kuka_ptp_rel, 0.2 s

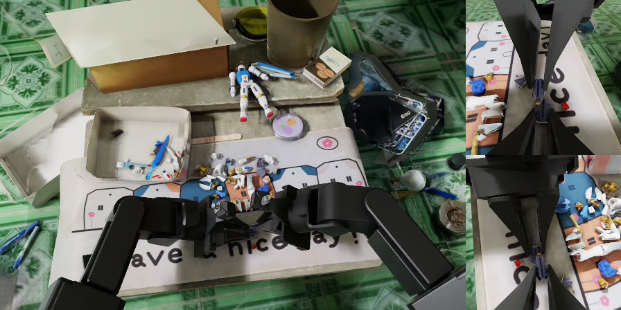R joints -46 16 49 -62 -40 52 48, 495 0 40, 8 63 -77, 99 -12 1, 12. L joints 41 -15 -31 50 6 -73 -4, 490 37 14, 4 -87 -50, -100 -4 0, 16. Camera 250 55 787, 47 0 -88, 0 -100 0

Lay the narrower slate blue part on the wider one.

R: PTP_REL {A1 0.05, A2 -0.08, A3 -0.09, A4 0.07, A5 0.13, A6 0.05, A7 0.00}
R: GRIP(5.3)
L: GRIP(11.7)
